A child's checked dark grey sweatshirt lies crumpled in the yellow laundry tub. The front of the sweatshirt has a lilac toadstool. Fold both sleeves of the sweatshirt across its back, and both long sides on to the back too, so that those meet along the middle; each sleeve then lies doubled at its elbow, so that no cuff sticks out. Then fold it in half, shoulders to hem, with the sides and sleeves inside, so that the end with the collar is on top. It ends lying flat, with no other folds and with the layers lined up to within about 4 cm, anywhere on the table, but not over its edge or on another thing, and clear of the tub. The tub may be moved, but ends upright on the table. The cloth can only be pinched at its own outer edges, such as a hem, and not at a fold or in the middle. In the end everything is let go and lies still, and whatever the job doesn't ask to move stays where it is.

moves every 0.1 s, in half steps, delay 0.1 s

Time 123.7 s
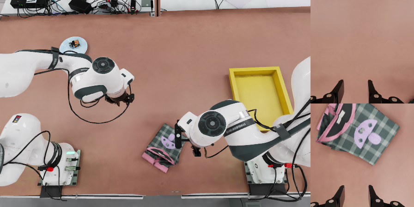C569 R537712283502600501503499600040e642597310 L455722334501600500600499502040e365590291

R520494504502488504500
R516494506504488504500
R514492508504488504500
R514490504502490504500
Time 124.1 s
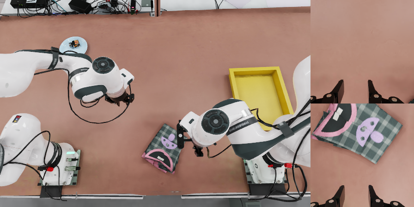C569 R538712283501600500501500600040e644599312 L455722334501600500600499501040e365590291

R512490502500494502500
R510490500
R506494500
R502496500
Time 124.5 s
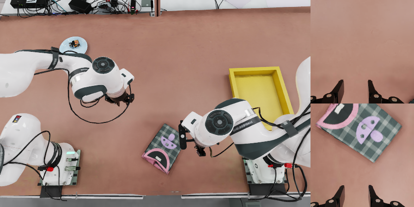C569 R540711283500600501497499600040e647600313 L455722334501600500600499501040e365590291

hold
hold
hold
hold
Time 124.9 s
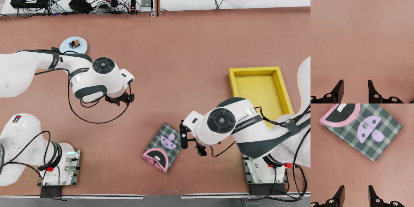C569 R540710283500600500497500600040e648601315 L455722334500600500600500501040e365590291

R498504500
R498504500
R498504500
hold
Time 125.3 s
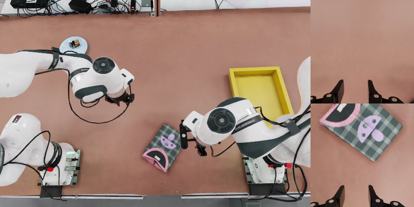C569 R540710283500600500497500600040e648601314 L455722334500600500600500501040e365590291

hold
hold
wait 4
R496500502
R496498500
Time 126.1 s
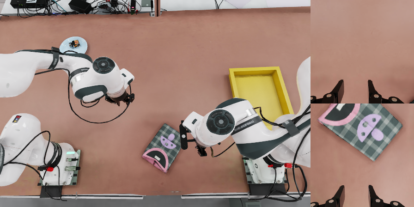C569 R541711283501600501497499600040e648600314 L455722334500600500600500501040e365590291

R494496500
R494496500
R494496500
R496496500
R496498498
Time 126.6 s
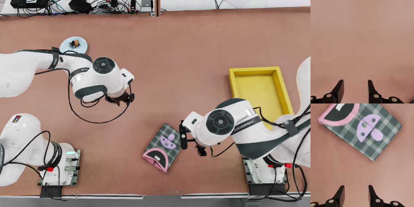C569 R540711283500600501497499600040e647600314 L455722334500600500600500501040e365590291

hold
hold
hold
hold
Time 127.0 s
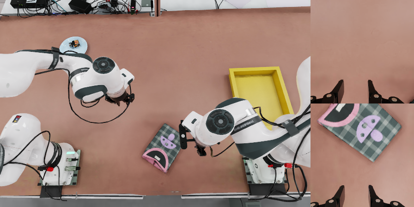C569 R540711283500600501497499600040e647600314 L455722334500600500600500502040e365590291

hold
hold
hold
hold
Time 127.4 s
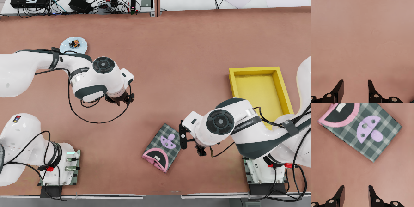C569 R540711283500600501497499600040e647600314 L455722334500600500600500502040e365590291

hold
hold
hold
hold
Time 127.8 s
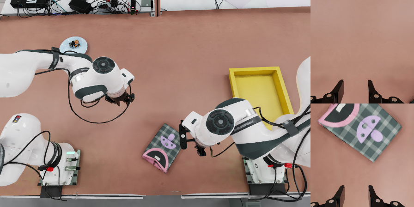C569 R540711283500600501497499600040e647600314 L455722334500600500600500501040e365590291

done
